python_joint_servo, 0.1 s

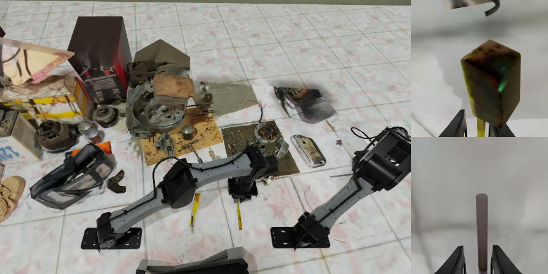R joints -50 118 85 -57 -1 34, 248 -620 13, 0 1 -100, -99 -10 -1, 22. L joints -70 153 144 -91 10 -69, 132 -119 14, -21 10 -97, -2 -100 -10, 19. Camera -177 18 881, 57 -2 -82, -1 -100 1
right.servo_j([-0.870, 2.066, 1.485, -0.991, -0.011, 0.596])
right.gripper.move(0.022)
left.servo_j([-1.224, 2.674, 2.518, -1.583, 0.168, -1.201])
left.gripper.move(0.019)

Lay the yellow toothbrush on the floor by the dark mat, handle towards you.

right.servo_j([-0.869, 2.068, 1.461, -0.971, -0.002, 0.589])
right.gripper.move(0.009)
left.servo_j([-1.207, 2.576, 2.459, -1.548, 0.164, -1.180])
left.gripper.move(0.023)
